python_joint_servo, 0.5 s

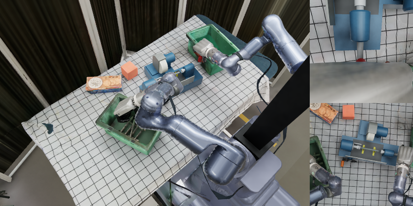R joints 69 -75 25 -105 17 85 -81, 481 -253 159, 8 0 -100, 98 -17 8, 23, tips -12 96 115, -28 116 143, -27 72 89, -41 85 76, -54 84 63. L joints -82 -79 -31 -82 -57 92 78, 426 258 148, -18 -16 -97, 74 63 -24, 23, tips 1 99 112, 18 122 135, 22 85 85, 38 88 75, 62 88 84. Camera -26 490 1081, 41 -34 -85, -63 -77 0
right.servo_j([1.206, -1.305, 0.428, -1.825, 0.297, 1.476, -1.408])
right.gripper.move(0.023)
right.move_thumb(-0.012, 0.096, 0.115)
right.move_index(-0.028, 0.116, 0.143)
right.move_middle(-0.027, 0.072, 0.089)
right.move_ring(-0.041, 0.085, 0.076)
right.move_little(-0.054, 0.084, 0.063)
left.servo_j([-1.436, -1.379, -0.548, -1.426, -0.997, 1.599, 1.358])
left.gripper.move(0.023)
left.move_thumb(0.001, 0.099, 0.112)
left.move_index(0.018, 0.122, 0.135)
left.move_middle(0.022, 0.085, 0.085)
left.move_ring(0.038, 0.088, 0.075)
left.move_little(0.062, 0.088, 0.084)

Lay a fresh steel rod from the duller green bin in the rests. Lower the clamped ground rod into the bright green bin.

right.servo_j([1.226, -1.271, 0.451, -1.851, 0.341, 1.495, -1.428])
right.gripper.move(0.036)
right.move_thumb(-0.013, 0.092, 0.121)
right.move_index(-0.028, 0.121, 0.144)
left.gripper.move(0.021)
left.move_index(0.018, 0.122, 0.136)
